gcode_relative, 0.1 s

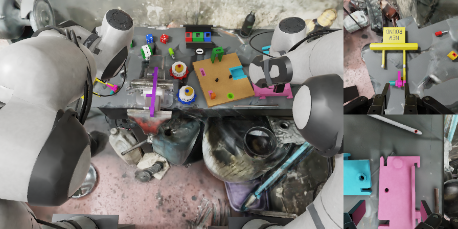R 595 -421 60, 5 -25 -97, -100 -4 -4, 88. L 571 241 128, 13 31 -94, 93 -38 0, 27. Camera 72 -2 922, 39 0 -92, 2 -100 1

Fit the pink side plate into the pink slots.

T1 G91 G1 X-0.1 Y0.0 Z-0.6 A0.0 B0.0 C0.0 S87.7
T2 G91 G1 X0.0 Y0.0 Z0.0 A0.0 B0.0 C0.0 S25.8
